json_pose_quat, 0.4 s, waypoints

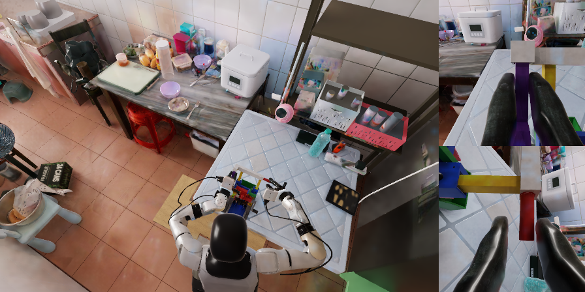R 358 -183 212, 81 45 -38, 51 -20 84, 24. L 392 -9 214, 93 -36 -2, -36 -93 -4, 12. Camera -139 36 1199, 57 3 -82, 8 -100 2
{"right": {"position": [0.358, -0.183, 0.212], "rotation": [0.170, 0.566, 0.608, 0.530], "gripper": 0.024}, "left": {"position": [0.392, -0.009, 0.214], "rotation": [0.115, 0.700, -0.145, 0.689], "gripper": 0.012}}

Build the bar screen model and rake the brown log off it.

{"right": {"position": [0.337, -0.197, 0.224], "rotation": [0.177, 0.567, 0.603, 0.532], "gripper": 0.026}, "left": {"position": [0.392, -0.010, 0.216], "rotation": [0.116, 0.699, -0.146, 0.690], "gripper": 0.027}}
